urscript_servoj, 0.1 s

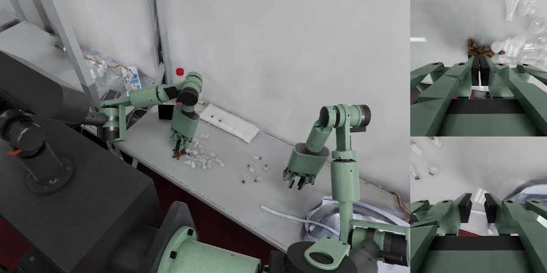R joints 144 -69 -103 -85 44 128 13, 465 -307 95, -1 0 -100, 41 -91 0, 21. L joints 34 105 -54 -70 -36 123 -66, 404 143 38, -16 15 -98, -1 -99 -15, 2. Camera -109 -328 953, 52 35 -78, 56 -83 0
servoj([2.5112, -1.2122, -1.7963, -1.4866, 0.7707, 2.2417, 0.2232]) # right
rq_move(184) # right
servoj([0.6020, 1.8319, -0.9387, -1.2162, -0.6295, 2.1447, -1.1471]) # left
rq_move(248) # left

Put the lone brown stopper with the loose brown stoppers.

rq_move(179) # right
servoj([0.5987, 1.7935, -0.8711, -1.2217, -0.7000, 2.0976, -1.1821]) # left
rq_move(255) # left
